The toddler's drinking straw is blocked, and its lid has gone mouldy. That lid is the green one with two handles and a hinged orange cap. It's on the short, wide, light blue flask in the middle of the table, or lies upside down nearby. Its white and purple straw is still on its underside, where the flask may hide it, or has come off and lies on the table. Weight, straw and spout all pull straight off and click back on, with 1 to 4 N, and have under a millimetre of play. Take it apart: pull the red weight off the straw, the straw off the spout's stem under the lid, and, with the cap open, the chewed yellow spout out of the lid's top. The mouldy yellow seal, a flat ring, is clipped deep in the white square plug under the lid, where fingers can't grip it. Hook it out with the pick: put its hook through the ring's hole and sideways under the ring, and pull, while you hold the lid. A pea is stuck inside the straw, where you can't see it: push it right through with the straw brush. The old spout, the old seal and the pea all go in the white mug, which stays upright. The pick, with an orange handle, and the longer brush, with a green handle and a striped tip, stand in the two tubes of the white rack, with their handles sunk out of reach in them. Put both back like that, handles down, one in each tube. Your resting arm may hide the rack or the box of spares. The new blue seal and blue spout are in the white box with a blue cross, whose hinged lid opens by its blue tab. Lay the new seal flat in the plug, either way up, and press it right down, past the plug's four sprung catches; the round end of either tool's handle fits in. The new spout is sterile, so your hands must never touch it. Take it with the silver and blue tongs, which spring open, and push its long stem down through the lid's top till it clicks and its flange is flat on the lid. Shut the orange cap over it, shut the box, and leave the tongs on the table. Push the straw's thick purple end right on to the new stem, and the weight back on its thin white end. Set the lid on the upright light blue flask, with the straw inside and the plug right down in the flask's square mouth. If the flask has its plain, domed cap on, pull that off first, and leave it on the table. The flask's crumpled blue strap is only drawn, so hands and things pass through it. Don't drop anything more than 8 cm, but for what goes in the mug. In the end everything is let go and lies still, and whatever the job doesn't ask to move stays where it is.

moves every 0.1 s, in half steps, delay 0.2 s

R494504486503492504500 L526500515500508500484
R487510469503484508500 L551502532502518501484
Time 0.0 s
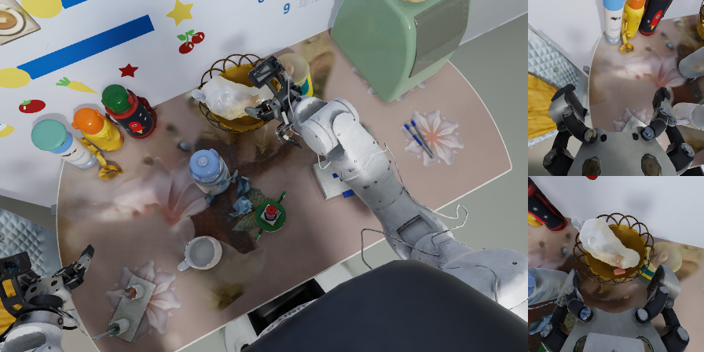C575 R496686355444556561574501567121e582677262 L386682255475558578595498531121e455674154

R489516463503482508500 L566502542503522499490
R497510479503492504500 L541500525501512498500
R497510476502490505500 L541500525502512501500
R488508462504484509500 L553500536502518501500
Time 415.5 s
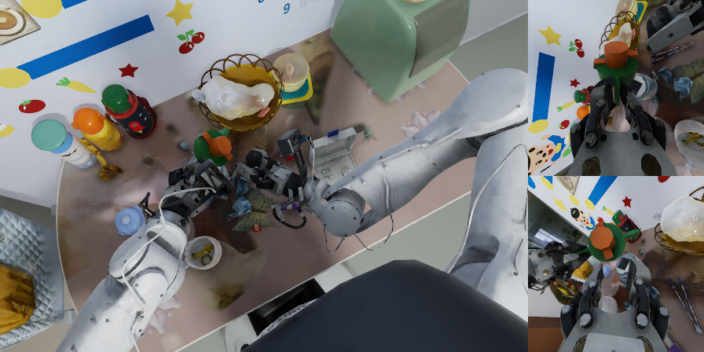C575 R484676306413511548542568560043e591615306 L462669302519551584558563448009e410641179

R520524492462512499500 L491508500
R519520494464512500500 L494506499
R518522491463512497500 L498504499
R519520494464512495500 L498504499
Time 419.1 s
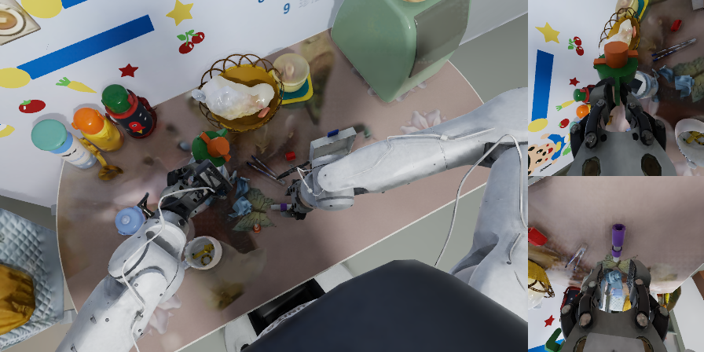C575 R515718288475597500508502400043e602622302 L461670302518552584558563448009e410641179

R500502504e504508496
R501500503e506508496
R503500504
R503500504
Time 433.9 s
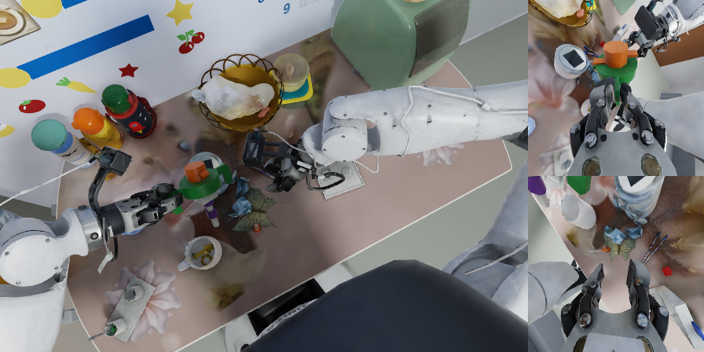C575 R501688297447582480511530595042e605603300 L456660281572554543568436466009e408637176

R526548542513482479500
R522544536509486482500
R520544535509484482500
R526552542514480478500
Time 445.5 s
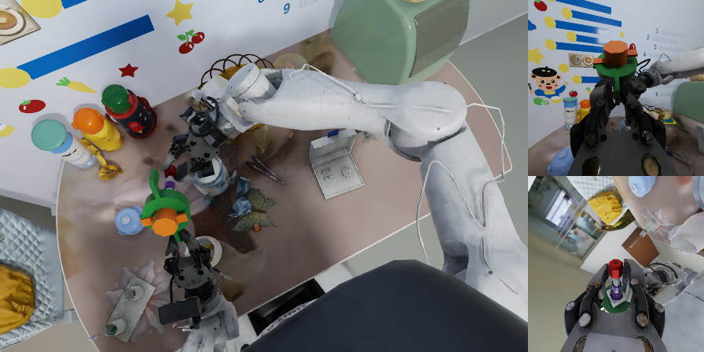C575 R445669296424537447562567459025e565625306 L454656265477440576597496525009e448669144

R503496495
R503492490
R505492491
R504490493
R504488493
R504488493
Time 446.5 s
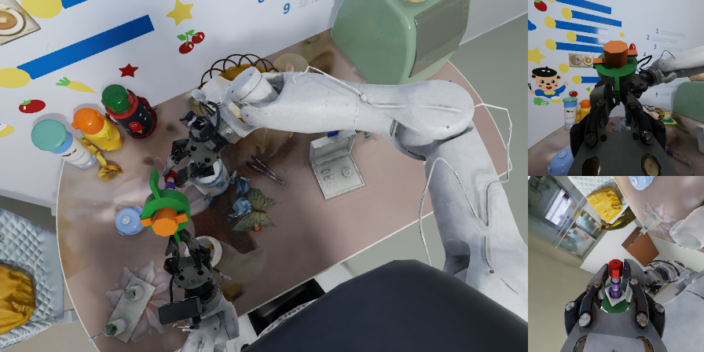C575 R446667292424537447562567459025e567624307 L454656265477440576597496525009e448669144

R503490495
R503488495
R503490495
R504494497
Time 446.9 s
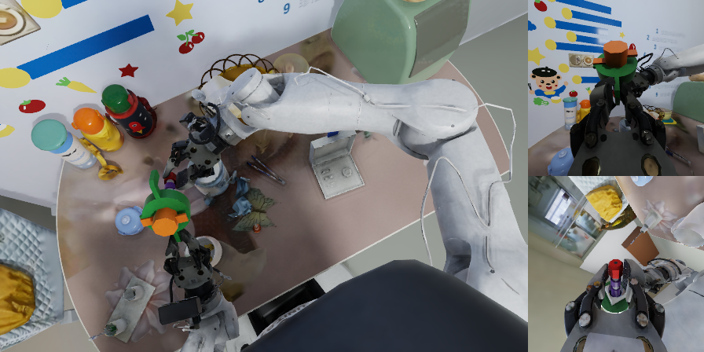C575 R446665291424537447562567459025e568624307 L454656265477439576597496525009e448669144

R503496499
hold
hold
R501496503
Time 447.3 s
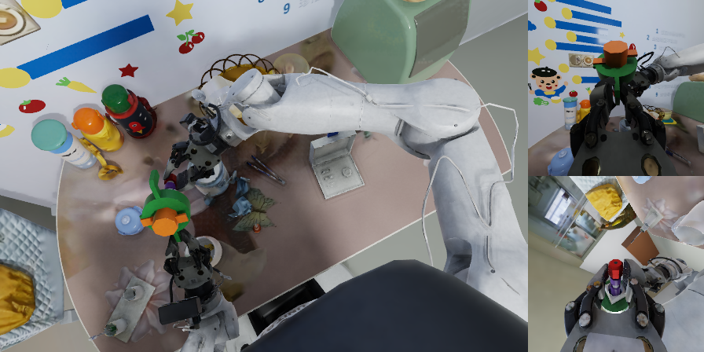C575 R447665290424537447562567459025e569623307 L454656265477439576597496525009e448669144

R501496503
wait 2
R500496500
R501496498
R502498496
R500498496
R499496497
R499496497
R499498497
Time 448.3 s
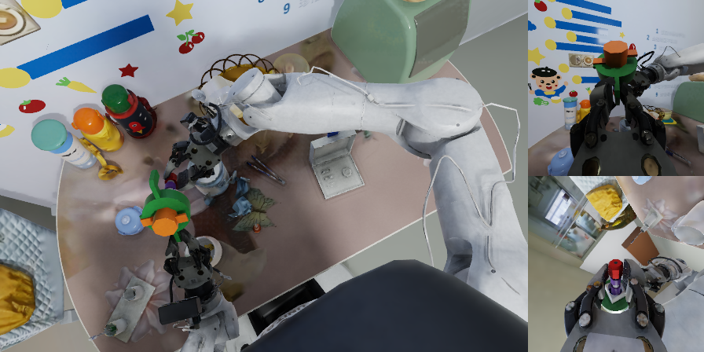C575 R447664290424537447562567459025e569623307 L454656265477439576597496525009e448669144

R499498497
R499498497
R499498497
R499498497
R499498497
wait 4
R499498497500500500518
R499498497500500500518
R501500498500500500515
R502504505
R502506505
R502506505
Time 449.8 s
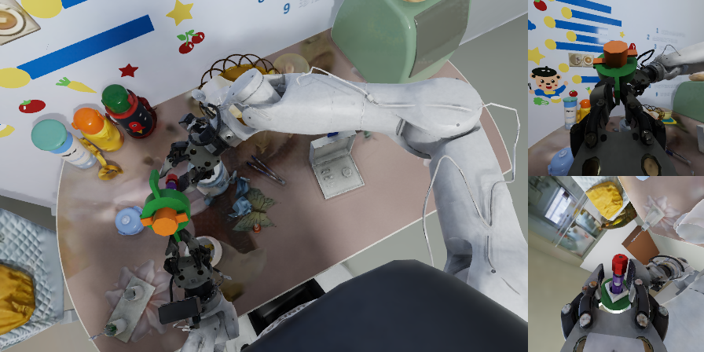C575 R447663289424536446562567459041e570623307 L454656265477440577597496525009e448669144

R502506505
R524498523 L502500501498502499493
R548492542502502496500 L501500503
R536498539503504495500
R538508535500508491478 L504500511496500498493
R553516538498512486478 L505502521492502498493
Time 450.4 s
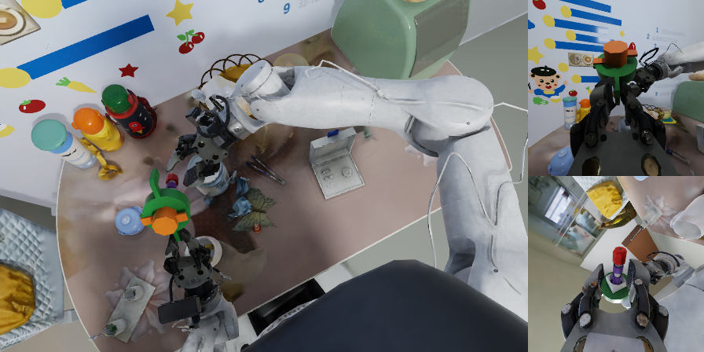C575 R452661293424537446562567458041e574622307 L454656266477440577597496525009e448669144

R553518542500512487486 L506498519494502499493
R553520538500512487500 L505498521491502500493
R559526539497516483500 L507502526487502498493
R567530545497520480500 L508500529487502498493
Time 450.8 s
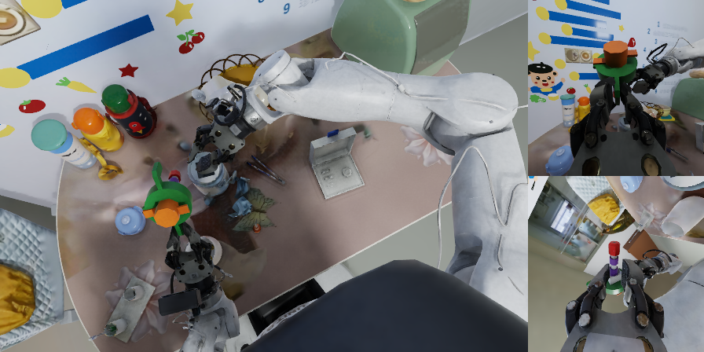C575 R460663299424542450564561454020e581620307 L455657269477445580597496525009e447669145

R543522526497512487500 L507498517494502499493
R544520524497512487500 L507498517494502499493
R557524529497518485500 L508502524487502498493
R570528538496522482500 L509500527486502497493
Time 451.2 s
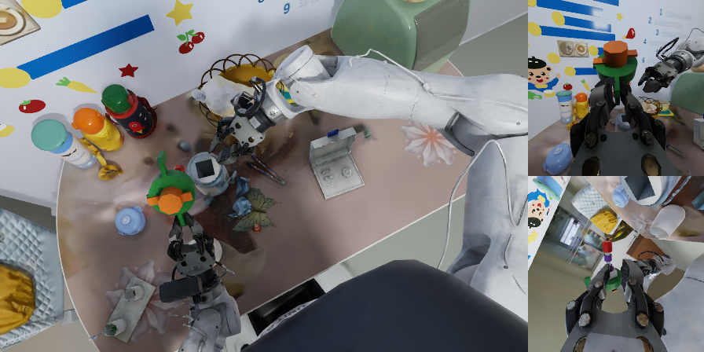C575 R470666305424548457564554446020e590619306 L456658274477452585597497524009e446669147

R548520524497512487500e533478492 L508496515492500498493
R549518523497512487500e531474491 L508498515491500500493
R562520527497516483500 L509502522487500498493
R575524533497520480500 L510498525487502498493
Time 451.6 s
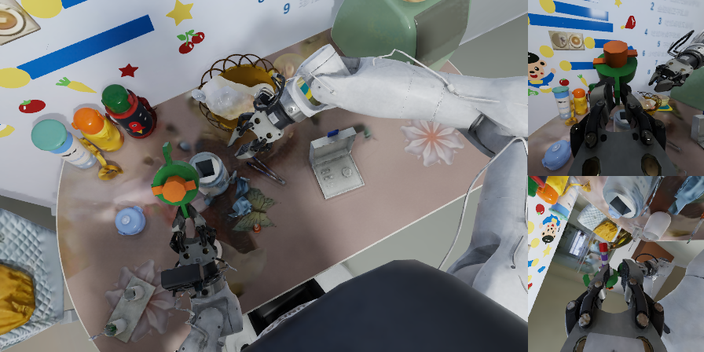C575 R480669310424553463563546437020e599617303 L457659278477460589597497524009e445669149

R550516521497514487500 L509496518492502498493
R550516521497514487500 L507496517489500499493e514506503
R564522524497516483500 L508502520486498497493e518508505
R576526532497520480500 L507500522485498495493
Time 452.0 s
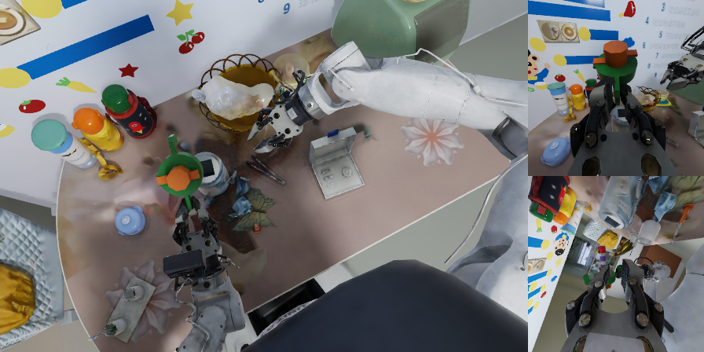C575 R491672314426560470560538429020e606614300 L458660283477468592597499524009e444670151

R551518519497512487500e526482484 L506498514492500498493
R550518521500512487500e523482485 L506494514492500498493
R562522527498516481500 L504502518486498497493
R571526532497520480500 L508496520486498497493e518510514
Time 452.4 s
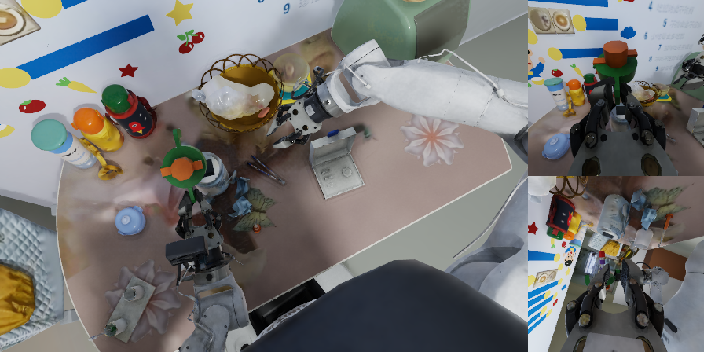C575 R502675318429566475555531423020e613612297 L459662287475478594597499525009e446671153

R548520520499514488500 L507494513492500498493e523510503
R548522520499512488500 L504498511490500497493
R560526524497516483500 L502502514486498497493
R571532532497520480500 L505494516487498498493
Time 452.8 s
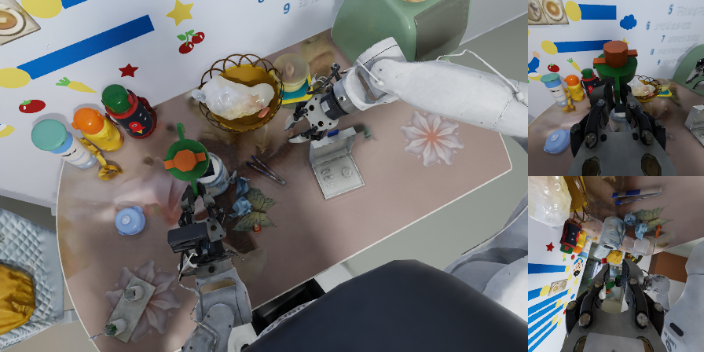C575 R512679323434573481550524417020e618612293 L460662290474488596597500526009e448672155

R548520520497514487500 L506494510492500498493e519508507
R550522521497514487500 L504496509492500498493e522508505
R563526525497516483500e516494486 L502502510487498495493
R575532529497520480500e518494482 L505498512486500497493
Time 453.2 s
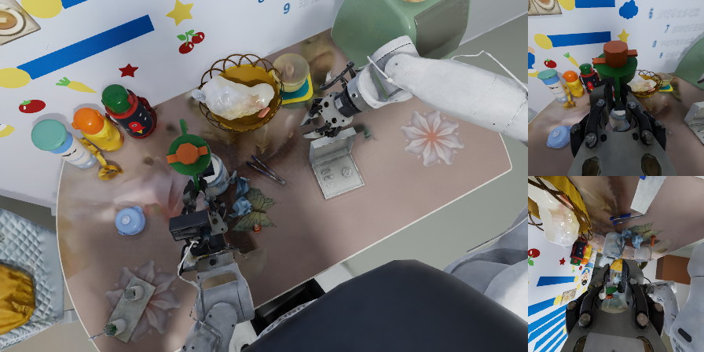C575 R523683327440579487543518411020e621612290 L461663292473497596596501527009e449673158

R550520521497514487500 L504492509494500499493
R546516516496512489500 L504494504494500499493e517506506
R550518516497512487500 L504502504492500498493e520506505
R552520517497514487500 L503500504493500496493
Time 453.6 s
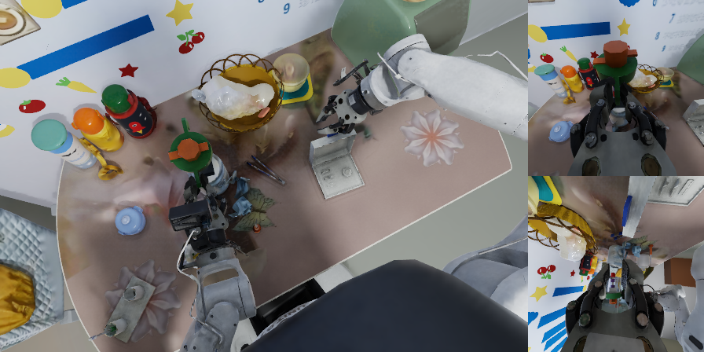C575 R533686331446584490535512407020e624611288 L462664294473505596596502527009e450674160

R541516512498510490500 L503500504
R536514509497508492500 L503494504497500501493
R529512508498508495500 L503498504496500500493
R526512506498506495500 L504498502
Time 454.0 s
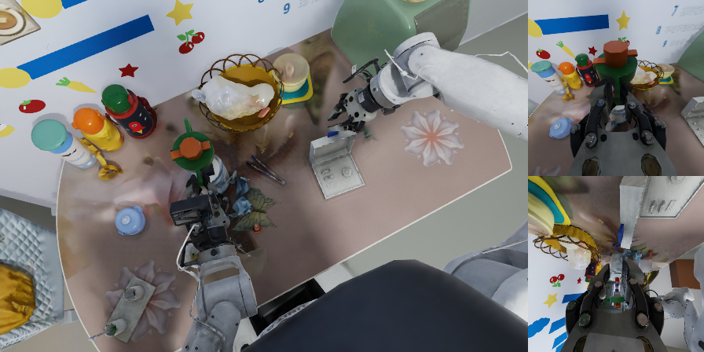C575 R540689334451587493529508405020e626612286 L462665295472511596596502528009e452675161

R521510504498504495500 L502496501e513504500
R518508505500504496500 L502502501498500499493e513504500
R521510504500504496500 L502508501496498498493
R522510505498504495500 L502510501496500500493
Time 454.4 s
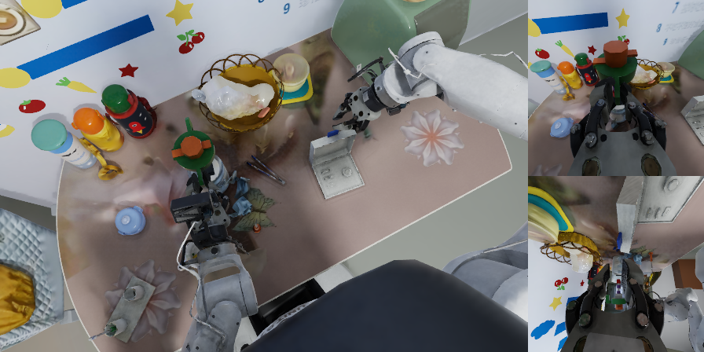C575 R543690335453588493526507404020e627612285 L462665295473512595596502527009e453675162

R522510505498504495500 L504514502494500499493
R518508505500504496500 L501510503
R513508500
R510506498
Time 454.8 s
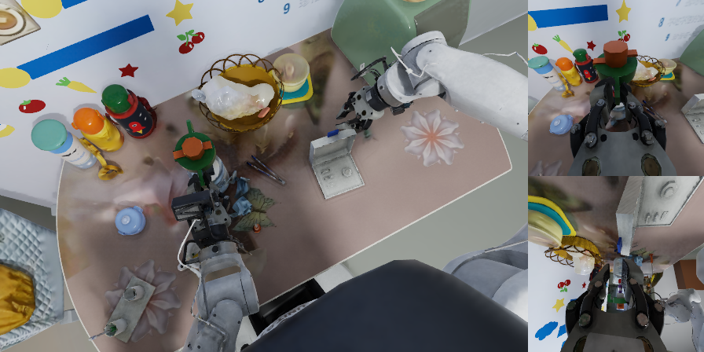C575 R546690335454589494524506403020e627612284 L463667295472516595596502528009e454675162

R509506500
R509506500
R507506499
R507506499
R509506500
R509506500
R509506500
R509506500
R509506500
R506506501
R504504500
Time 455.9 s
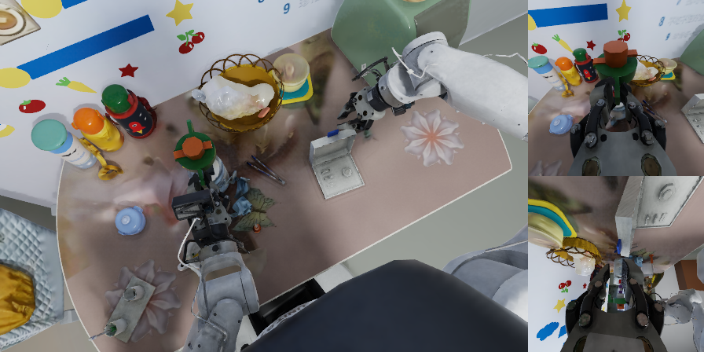C575 R547691335455589494523506403020e628613284 L463667296472516595596502528009e454675163

hold
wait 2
R490520497 L500512500
R479540496 L498526499
R479548492 L496542498
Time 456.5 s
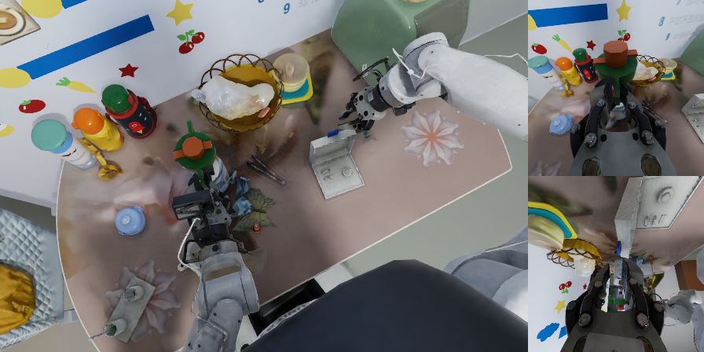C575 R547691336455589495523506403020e627613284 L463667296472516595596502528009e454675163

R484544492 L496550498
R492524489500498500500 L496554498
R501508485505498503500 L496556498
R507498477515498505500 L496556500
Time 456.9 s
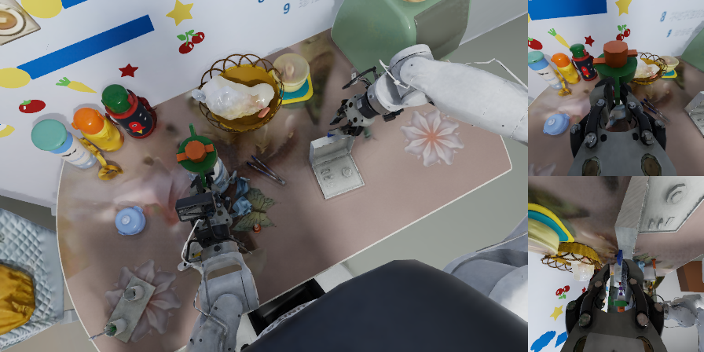C575 R543699335455589495523506403020e625612287 L463674296472515595596502528009e455675161

R510494467519496507500 L496554500
R510490458523494512500 L496554498
R513492453529492514500 L496554498
R515496445531494514500 L498534499
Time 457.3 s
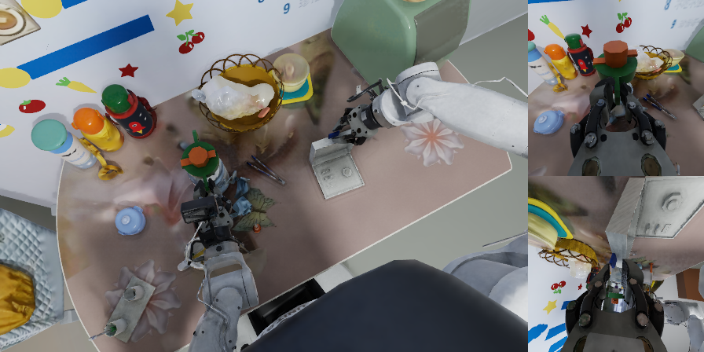C575 R545699330452588504525518405020e631615279 L462685296472515595596502528009e456676160

R517502439532494512500 L498514499
R519512436532492512500
R519520436532492512500
R519528436531494509500
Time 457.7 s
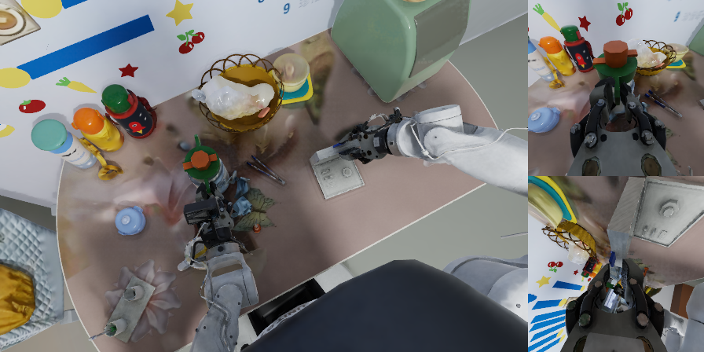C575 R548698322444579523528545415020e641620260 L462690296472516595596502528009e458676159

R519530440531496509500e512504414
R518536442529494508500e507502429
R518538446529496508500
R518544451530496506500
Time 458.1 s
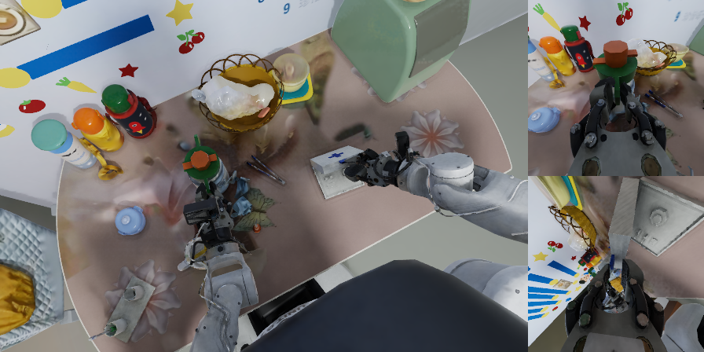C575 R552702311437566540527568432020e644622242 L462690296472516595596502528009e458676159

R520552452529496504500
R518558455526494497500
R514554464520496492500
R508538479513498493500
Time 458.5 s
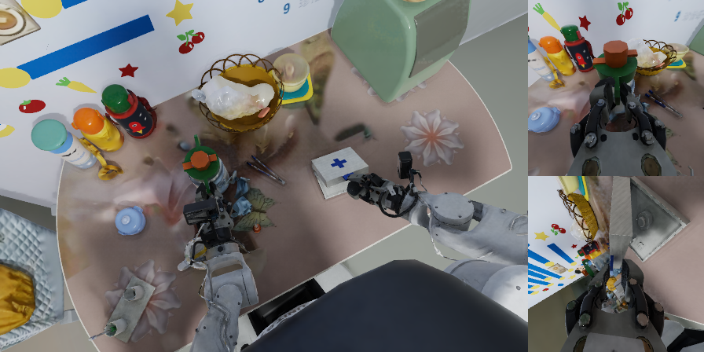C575 R555710303432552552527583452020e645623236 L462690296472516595596502528009e458676159

R505530487510498494500
R505528489510498494500
R505526489507498495500
R504520493504498496500
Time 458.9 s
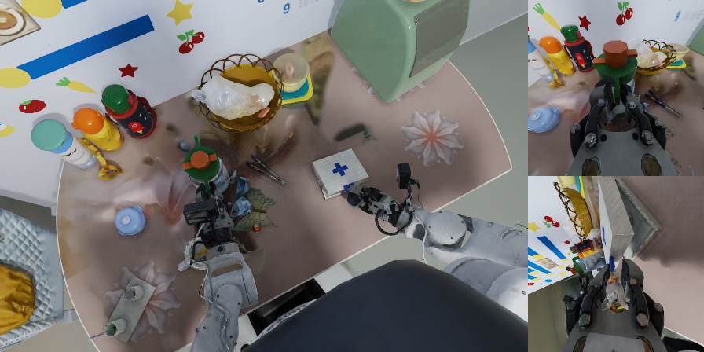C575 R556717298434550556532586461020e644627235 L462690296472516595596502528009e458676159

R502512496
R501510498504500497500
R504512497
R504514497504500497500
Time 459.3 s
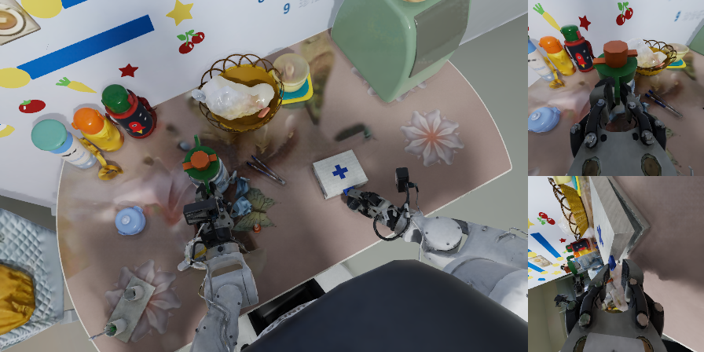C575 R557721297434550557535587465020e643629235 L462690296472516595596502528009e458676159

R504514497504500496500
R502512496504500496500
R501508498
R500504500
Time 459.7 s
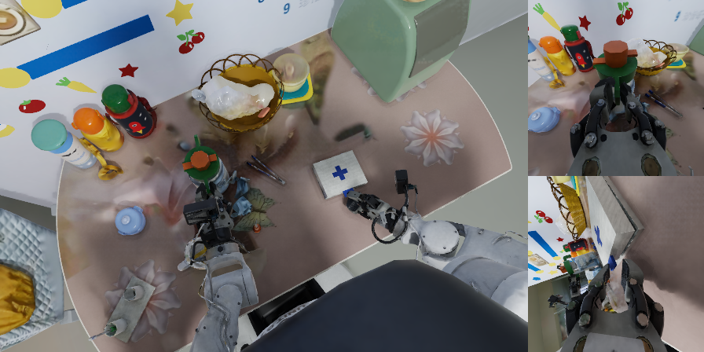C575 R557723296435549558537587467020e643631234 L462690296472516595596502528009e458676159

hold
hold
hold
hold
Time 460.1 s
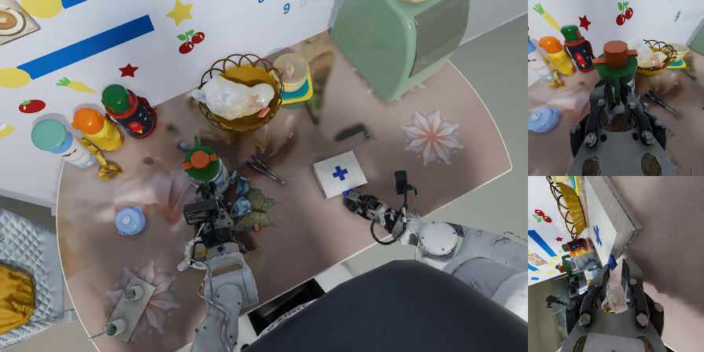C575 R557724296436550558538587468020e643632234 L462690296472516595596502528009e458676159

L500502500
L500506500501502498493
L500508500
L496510498
L498510499
L498512499
L500512500
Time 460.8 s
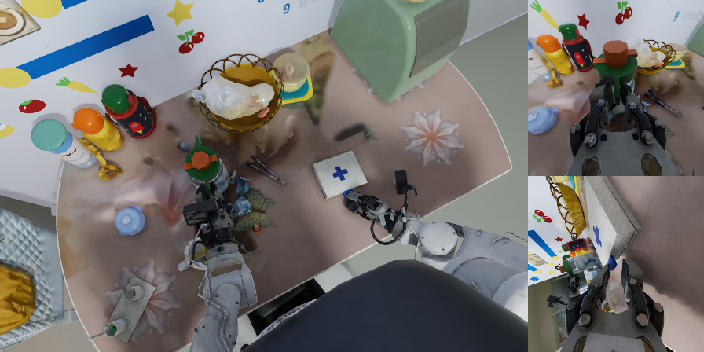C575 R557724296436550558538587468020e643632234 L462692296473516595596501527009e458676159

L500514500
L500508500
L500508500
L500510500
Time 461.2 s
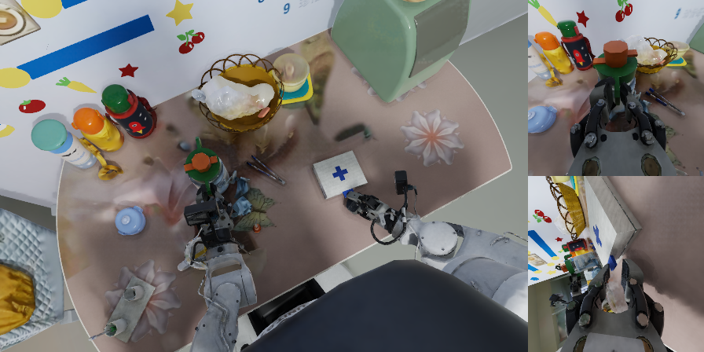C575 R557724296436550558538587468020e643632234 L462694296473516595596502527009e458676159

L500512500
L500512500
L499512502
L499510502
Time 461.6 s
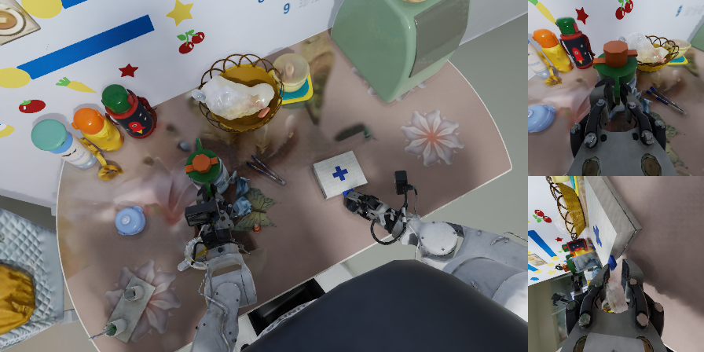C575 R557724296436550558538587468020e643632234 L461696296473516595596502527009e458676159

L500510500
L500510500
L500510500
L500508500
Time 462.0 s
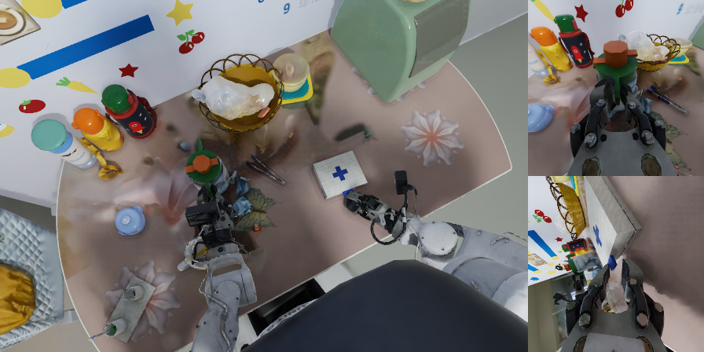C575 R557724296436550558538587468020e643632234 L461698296473516595596502527009e459676159

L500506500
L500506500
L500506500
L500506500
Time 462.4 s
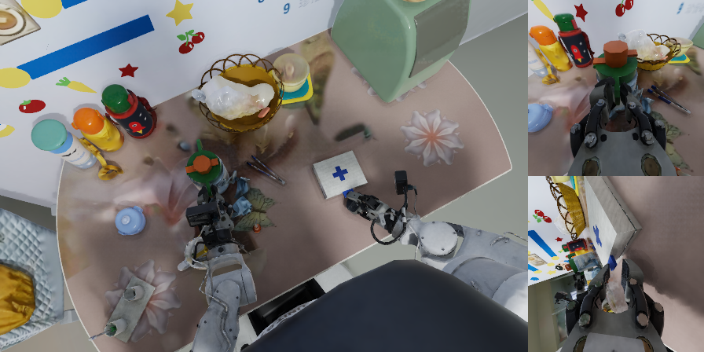C575 R557724296436550558538587468020e643632234 L461699296473515595596502527009e459676159

L500504500
L500504500
L500500500
hold
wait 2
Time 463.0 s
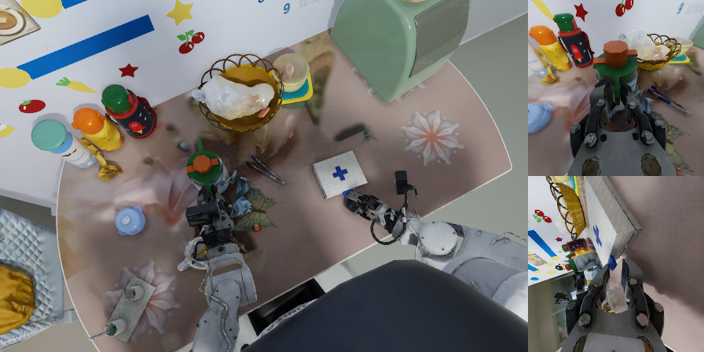C575 R557724296436550558538587468020e643632234 L461699296473515595596502527009e459676159

hold
L500502500502500501527
L500500500502500501527
L500500500500500500521
hold
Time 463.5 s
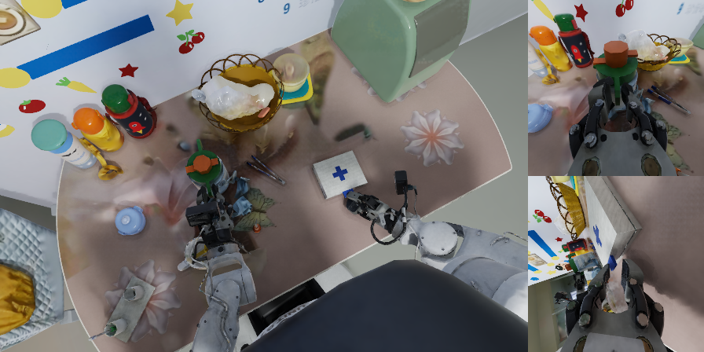C575 R557724296436550558538587468020e643632234 L461699296473515595596502527022e459676159

hold
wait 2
R500502500 L509494473
L515492447
R504498497 L518496446
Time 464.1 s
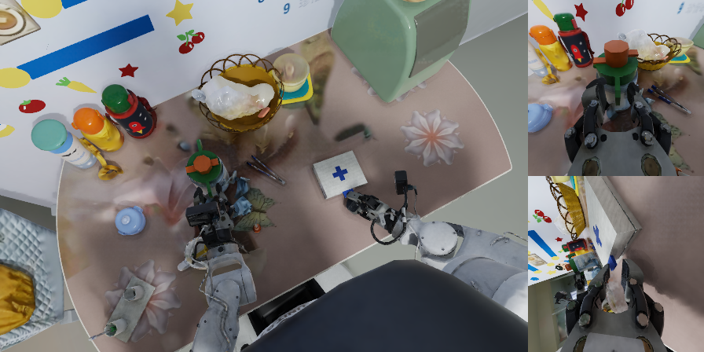C575 R557724296436550558538587468020e643632234 L461698296473515595596502527034e459676158

R506492496 L515496458
R515480488499500502500 L508496475
R521468481496500503500 L505498485
R526470475496500503500 L506498488500506500500
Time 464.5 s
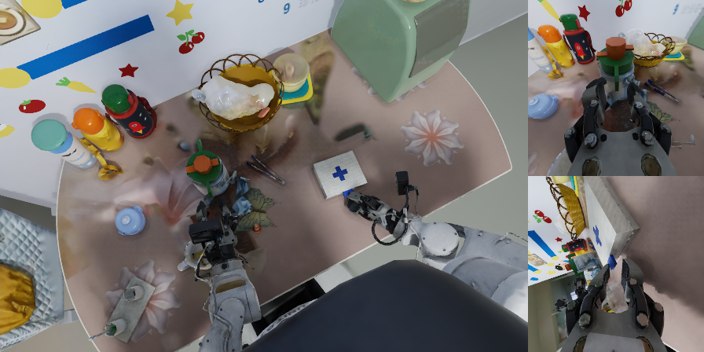C575 R558723295436550559538587468020e643630234 L464697287473515595596501527034e459674151

R528472476 L510498485497512501500
R522482482497500501500 L516496472496522500500
R513488488 L525492463496530500500
R505494494 L532494449495532502500
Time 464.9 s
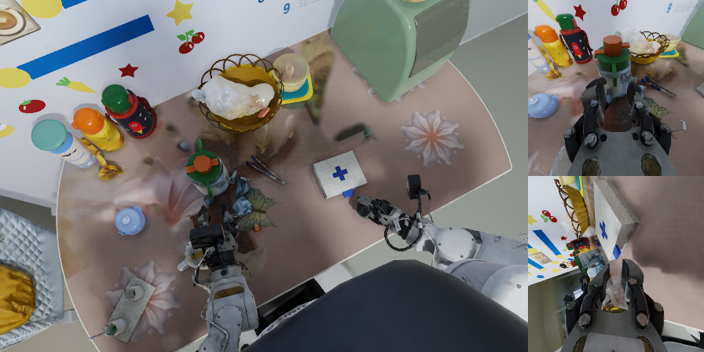C575 R563718291435549558536587466020e644623231 L466697284480516596598502520034e456672147

R502496496 L541496442496532500500
L531498457496522498500
R498498499 L536510464498518499500
R496500500 L549518462498520499500
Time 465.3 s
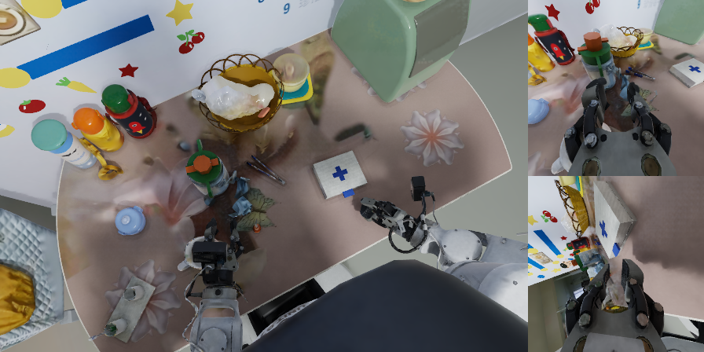C575 R565717290435550558536587466020e645620230 L473696275501520598600502499034e446666139

R495500502 L552528459496520498500
L528516476498512499500e505494487
L522520488499508502500e512502495
L521524495500506500500
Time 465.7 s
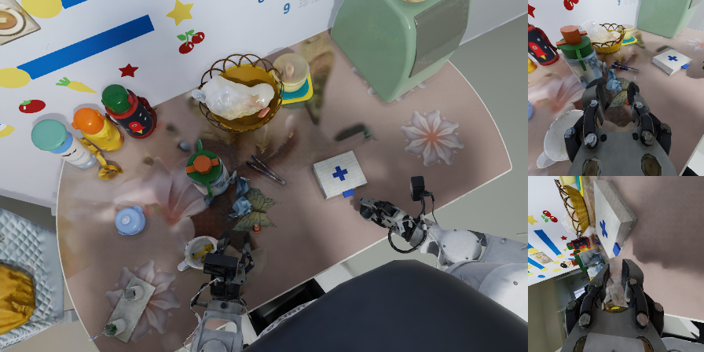C575 R564717290435550558536587466020e645621230 L482699268514520597599501486034e444663135

L525528495
R497500501 L521522495498504499500
L518516496
L513512497500504500500
